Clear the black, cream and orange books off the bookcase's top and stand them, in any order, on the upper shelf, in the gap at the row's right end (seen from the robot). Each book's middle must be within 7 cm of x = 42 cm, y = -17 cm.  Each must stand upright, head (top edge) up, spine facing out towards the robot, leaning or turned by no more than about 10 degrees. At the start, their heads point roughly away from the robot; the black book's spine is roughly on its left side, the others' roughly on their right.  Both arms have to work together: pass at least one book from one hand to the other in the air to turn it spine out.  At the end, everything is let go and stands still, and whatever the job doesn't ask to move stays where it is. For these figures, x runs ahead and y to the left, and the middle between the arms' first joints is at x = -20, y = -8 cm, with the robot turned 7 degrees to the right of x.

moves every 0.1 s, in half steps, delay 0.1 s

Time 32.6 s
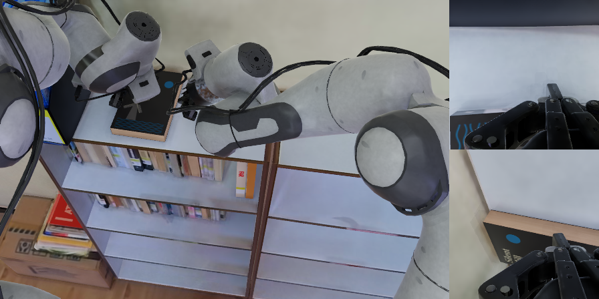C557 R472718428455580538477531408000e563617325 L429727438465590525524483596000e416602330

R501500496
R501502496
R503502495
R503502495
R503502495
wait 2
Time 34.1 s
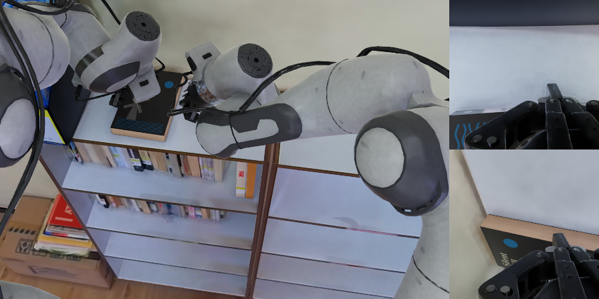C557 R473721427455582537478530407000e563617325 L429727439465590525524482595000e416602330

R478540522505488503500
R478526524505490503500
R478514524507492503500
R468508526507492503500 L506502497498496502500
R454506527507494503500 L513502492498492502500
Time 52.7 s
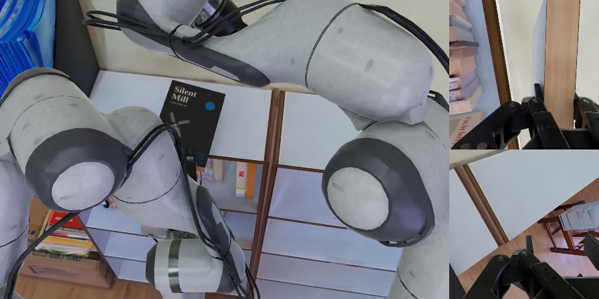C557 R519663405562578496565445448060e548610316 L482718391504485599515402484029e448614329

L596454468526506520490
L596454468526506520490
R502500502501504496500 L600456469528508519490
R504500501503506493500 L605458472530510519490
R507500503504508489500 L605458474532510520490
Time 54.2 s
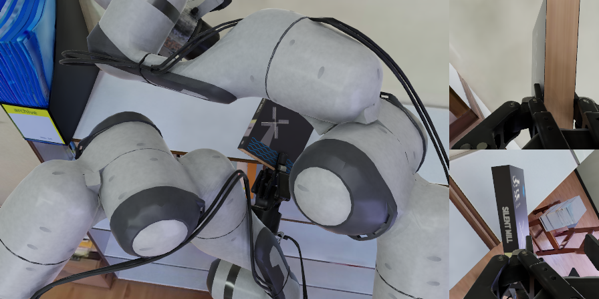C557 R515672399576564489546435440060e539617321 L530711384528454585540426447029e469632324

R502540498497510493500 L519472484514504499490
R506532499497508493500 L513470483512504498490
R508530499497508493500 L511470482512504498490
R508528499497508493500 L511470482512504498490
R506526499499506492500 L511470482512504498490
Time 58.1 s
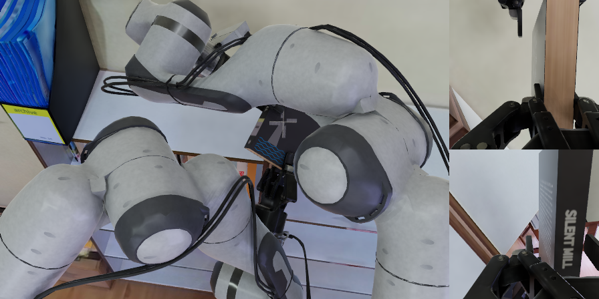C557 R528693400579557480538428443060e544622327 L532707382528450582540429442029e471633322

R521512470505500503500
R509506472505500505500
R503504475505500505460
R502506477503502507460
R502506479503502507460
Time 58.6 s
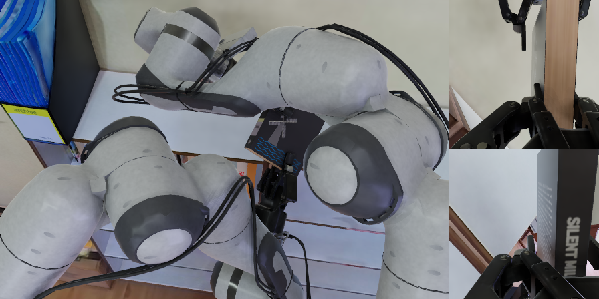C557 R532694399581556482538428442046e546619325 L532707382528450582540429442029e471633322

R502508479503502507460
R505506481501502506465
R505504483500502502472
R503504485500502500472
R500504488500500498472 L497500505
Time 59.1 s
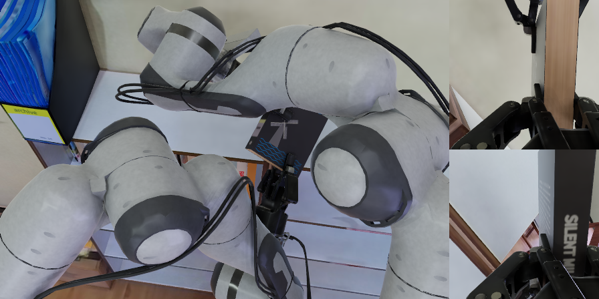C557 R532695397578560482540430441028e548617323 L533708381529450582540429442029e471633322

R498504490 L495500507
R496502491 L496500509
R499502492 L496498509
R499502492 L496498509
R499502492 L498498509502500498531
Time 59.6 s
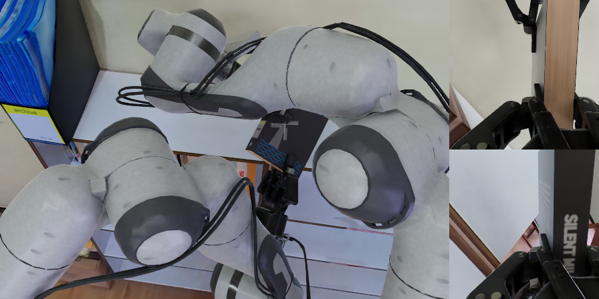C557 R532695397578560483540430440028e548616323 L533708381529450582540429442029e471633322

R499502492 L498498509502500498531
R499502492 L498498509502500498531
R501494504 L501504504500502498522
R502486512 L505512495500502500513
R503484516 L508516490
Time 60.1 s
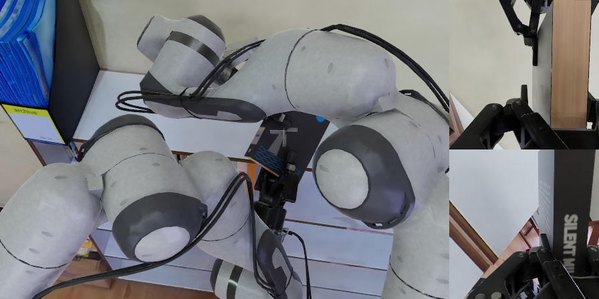C557 R532697394578559481539429441028e548616323 L531706384527449581539429442060e470632322

R503484516 L508516490
R503486514 L506516491
R504488511 L507514493
R503492507 L504508497
R503496506 L502502502
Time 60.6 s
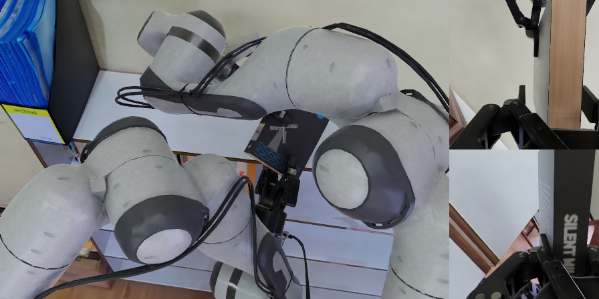C557 R532695396578560482539430440028e548616323 L532708382529449581539429442059e471633322

L501498504
L501496504
R498504500 L494510479
R496504501 L486524456
R496504501 L463538442496498503500
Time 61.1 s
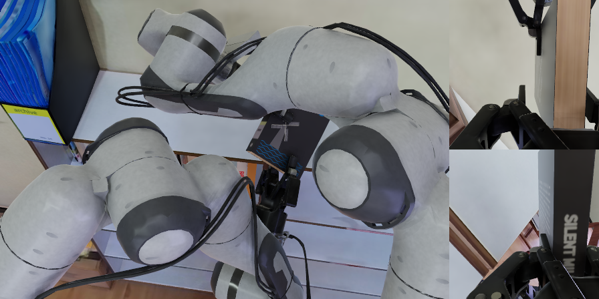C557 R533695396579559482539430441028e548616323 L532708382528449581539429441059e471634322

R498504500 L441546436491492506500
R498504500 L430542440489490506500
L418520473485486509500
L409500503482482512500
L399486527478478514500
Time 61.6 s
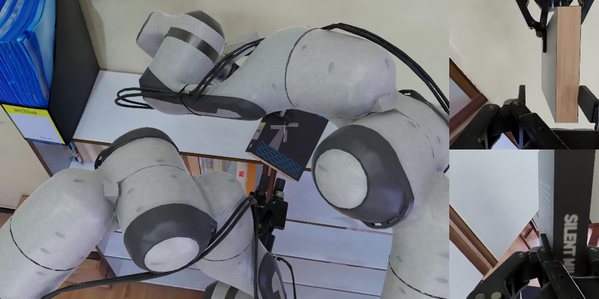C557 R532695396579559482539429441028e548616323 L523717373527454585545428447059e472635321

L416476530480482512500
R513508492502504500490 L415472536478482514500
R523516483504506499490 L413470537477482517500
R536524473506508499490 L405472538473480521500
R536524473506506499490 L423474524479484518500
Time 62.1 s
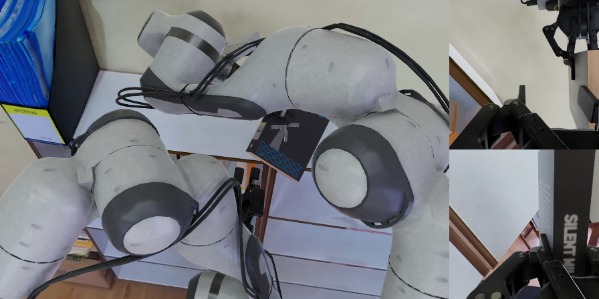C557 R534696396579558481538429441028e549616323 L508716381519464591555427460059e466627323

R548534461510508498490 L422470527480484522500e429408477
R558540451514510499490 L420470527478484524500e423408470
R570546440516510499490 L411470533477482527500
R561534444514510499490 L424470526482486522500
R563536435514510499490 L418468531482484524500
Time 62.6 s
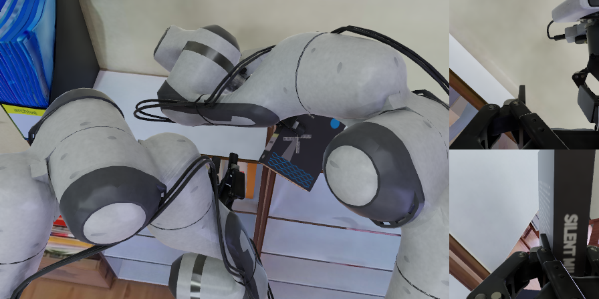C557 R542703391580556480533430437028e552614321 L496713388513476596565429473059e456616322

R564538429516510499490 L415470534482484526500
R571544422518512499490 L407470538481484528500
R560536430514510499490 L422472529484486523500
R562540427516510499490 L422470527484488523500
R561544425518510501490 L420470529482490526500
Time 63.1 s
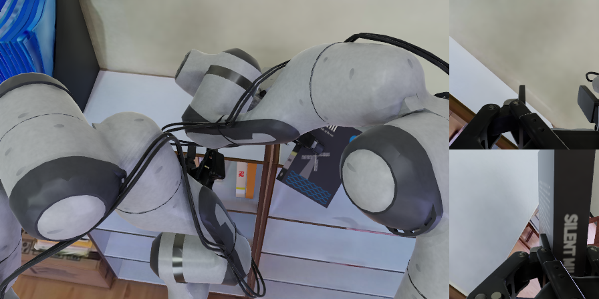C557 R552710384581555481529433431028e556609317 L483710396506485599574435485059e445607319

R567550420520510498490 L413470535481488528500
R558538428518508499490 L427470526484492523500
R557542426520506496490 L427468526486494523500
R558546428524502496490 L426470526484494525500
R561552425528500495490 L416470532483492528500
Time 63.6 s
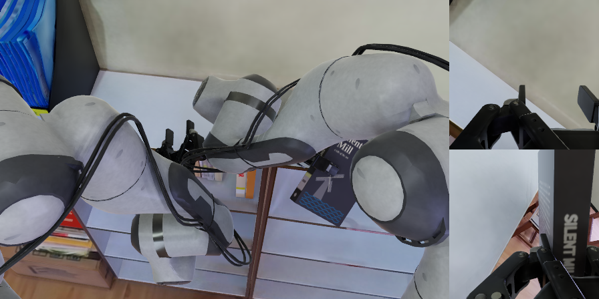C557 R560719375582555482525439425028e558606312 L471707404499493600582443497059e435600315

R555542435524500496490 L429474523486494523500
R549544434525494493490 L427472522488494523500
R540548433527490493490 L425472522486496525500
R536558430531486492490 L415472526485494527500
R531546435526490495490 L430476517488496523500
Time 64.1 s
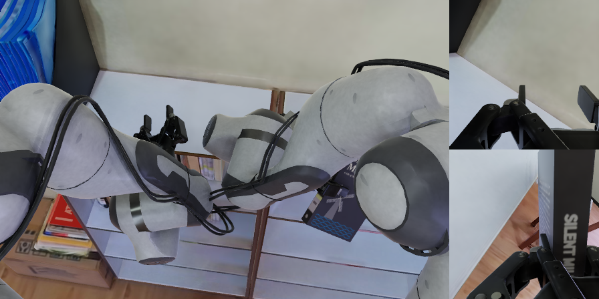C557 R566728368585553492525447419028e558604310 L459704411494499600587451505059e426596311

R518542442526486495490 L428474517488496523500
R507540450526484495490 L426474518486496523500
R499542451528480495490 L417474522486496525500
R498538456522484498490 L429476513488496521500
R488542456522482498490 L427476514490496520500
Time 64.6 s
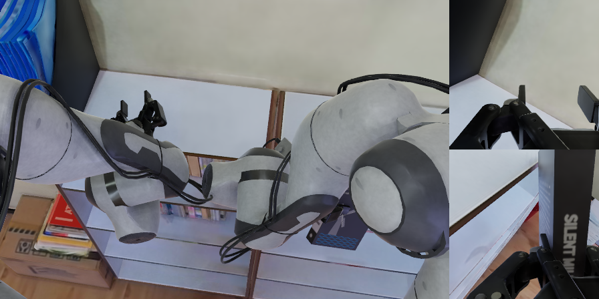C557 R566736362588547511533458416028e556605310 L444700420488504599591462513059e418593306

R480546459522478500490 L427478512488498521500
R479548461522478500490 L425478514488498521500
R462554462524470498490 L431480511489498518500
R451556466528466497490 L444480506491498516500
R438556471530460496490e437546544 L469486498492500514500
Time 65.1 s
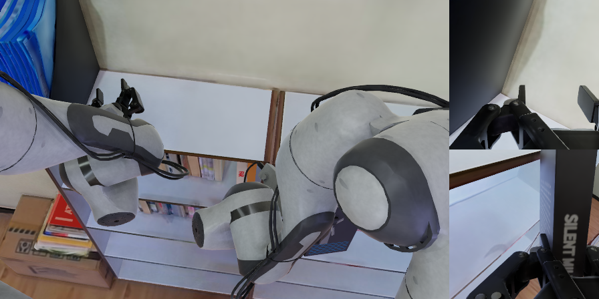C557 R558743360585542533547469417029e550608314 L432696425483507598593469518059e413592303

R430554474530458496490e427556544 L486492492492502512500
R454538474522472496490 L496496491494504509500
R455534478520474498490 L498498490493504507500
R452532484522472498490 L498498490495504507500
R466528490518478499490 L496498489495504507500
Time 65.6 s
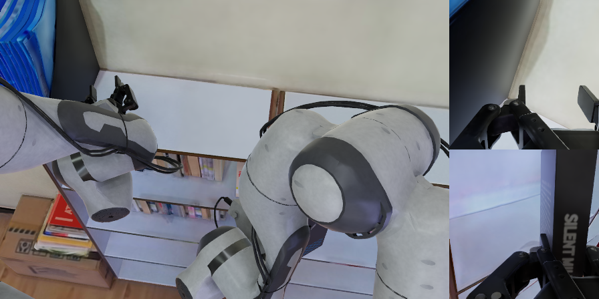C557 R543750359574533559566480428028e539617321 L430696425483508598594472518059e412592301

R457532488518476499490 L496496491495502505500
R451534489518472501490 L496496489
R459530489516476501490 L498496490
R453532490516474501490 L499498492
R448534493518472501490 L501502494
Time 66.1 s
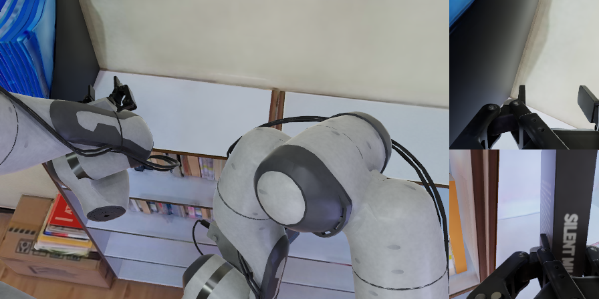C557 R531754361562525574578486439028e529626324 L430695424484510598595474518059e411592299

R456530494516476501490 L502504498
R450534495516474501490e436552496 L502504502
R447536498517472503490e435554492 L502502502
R451532499517474503490 L503502504
R449534501517474503490
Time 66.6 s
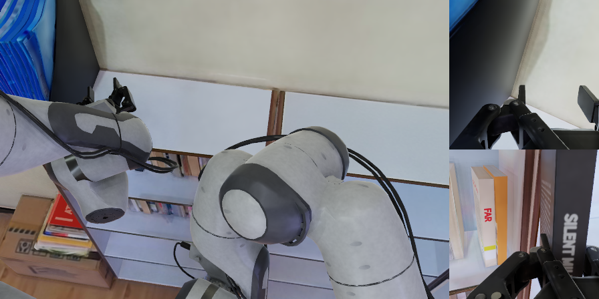C557 R517759363545516588589492456028e518636325 L430695423484510598595475518059e410591298

R446536504517474503490
R450536505515474503490
R458538504513476504490
R470536502511482504490
R482530499509486502490
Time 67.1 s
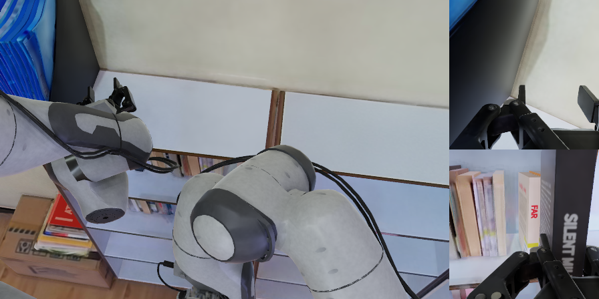C557 R500765366526505597597497475028e508646323 L430695423484510598595475518059e410591298

R490526500507488503490
R498522498505490503490
R504518497503494504490
R511514496
R513514494501498504490
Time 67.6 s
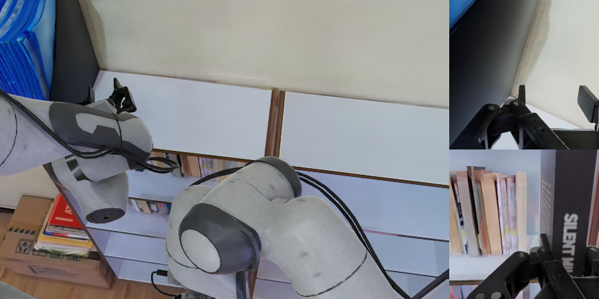C557 R494768368518501598598499482028e504652321 L430696423484510598595475518059e410591299

R513512494501496504490e488504490
R513514494500494502490e488506488
R511514494
R517514493
R521512492
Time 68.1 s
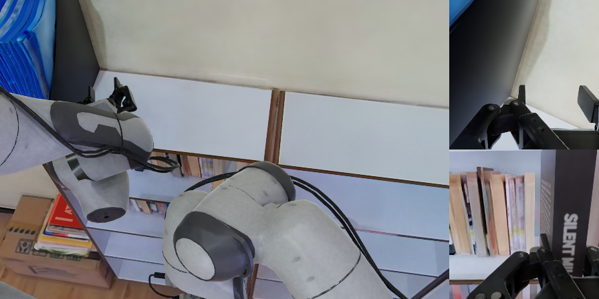C557 R491769368515498599599499485028e503654320 L430695424484510598595474518059e411592299

R527510493
R529510493
R529510493
R527508491
R522506490
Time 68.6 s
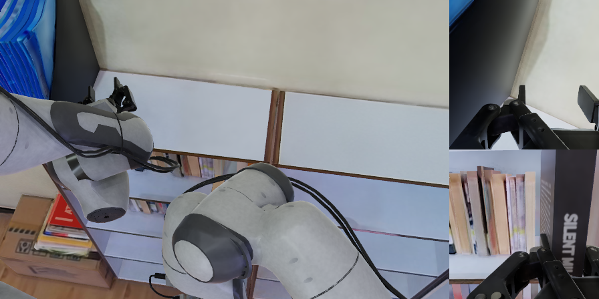C557 R493770368515498599599500485028e502655320 L430695424484510598595474518059e411592299

R515502493
R509500496
R504496499
R502494502
R500492502
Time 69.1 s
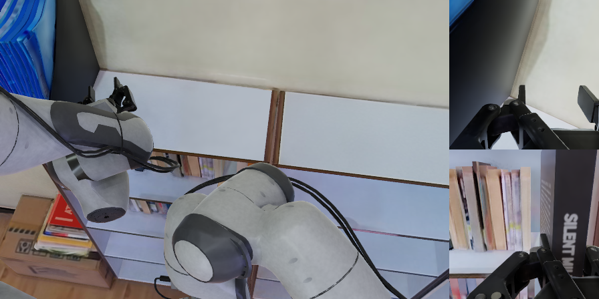C557 R494771367515500599599500485028e502655320 L430695424484510598595474518059e411592299

R502492502
R502494502
R502496500
hold
hold
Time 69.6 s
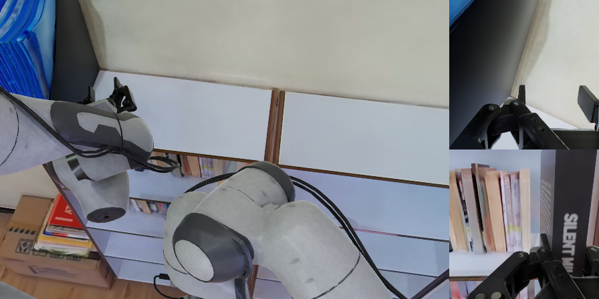C557 R495770367515500599599500485028e503654320 L430695424484510598595474518059e411592299

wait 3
R502504524
R505506548
R506508576
R504508597
R502510608
R502512609
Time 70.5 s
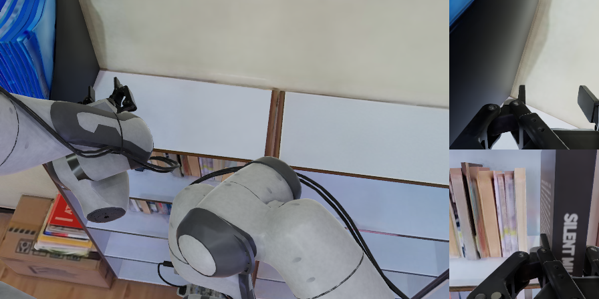C557 R498770378518501598598501482028e505653322 L430695424484510598595474518059e411592299

R502514608502494498490
R499516604502494498490
R499518604502494498490e513518518
R499520604499494496490e513522518
R496528586499494496490
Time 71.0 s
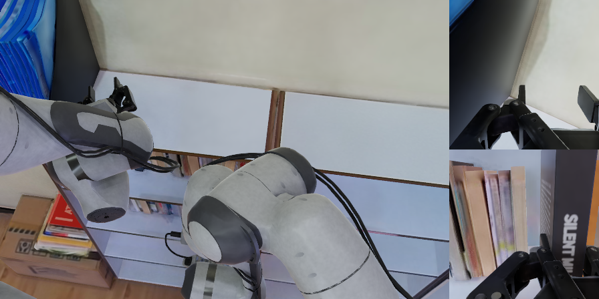C557 R500771395517501598598502483029e509653326 L430695424484510598595474518059e411592299

R497532574501494496490
R495540550503494495490
R491550528501494496490
R488548514501494496490
R487540508501494496490
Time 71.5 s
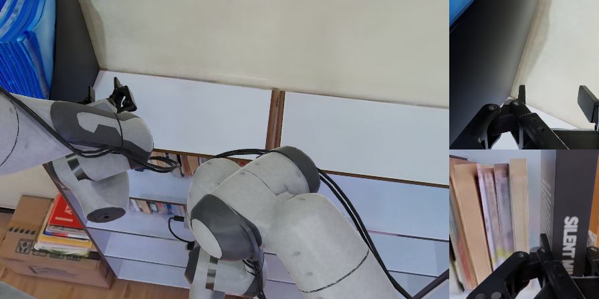C557 R501774403518501598598502482028e510655327 L430695424484510598595474518059e411592299

R488530510501494496514
R488522510501494496510
R488520510501494496510
R489520508501494496500
R493522505501494496500
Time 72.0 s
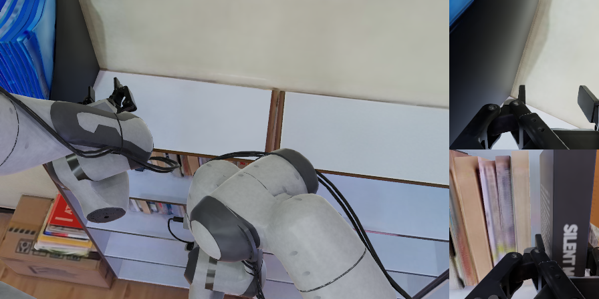C557 R500775404517500599599502483038e510657328 L430696424484510598595474518059e411592299

R498522500
R500518500
R500512498
R498502500
hold
